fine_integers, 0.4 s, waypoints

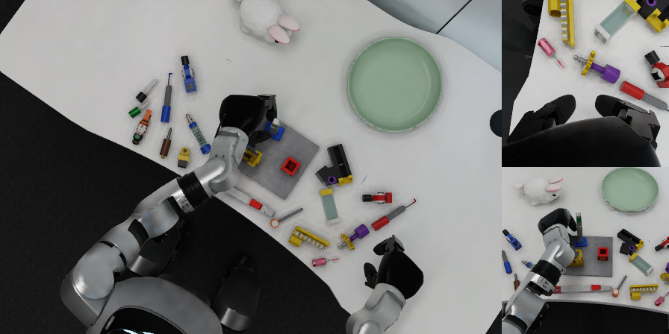R 288 -282 69, 1 34 -94, 100 -2 1, 22, tips -10 61 133, -11 91 131, -47 33 64. L 416 35 67, 10 -49 -87, 98 18 1, 20, tips 5 68 123, 7 95 130, 44 39 55. Camera 242 -26 1392, 6 4 -100, 50 -87 0
28797,-28222,6875,-20561,-20209,-3619,2168,-976,6074,13305,-1069,9104,13142,-4673,3274,6416,41639,3455,6730,17337,20718,-4455,2049,469,6781,12319,685,9489,12993,4399,3857,5490

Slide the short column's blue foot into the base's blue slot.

28803,-28216,6877,-20552,-20215,-3636,1840,-987,5995,13326,-1088,9175,13161,-4672,3274,6415,41725,2147,4333,17311,20693,-4706,2666,468,6787,12318,702,9558,13017,4399,3857,5490
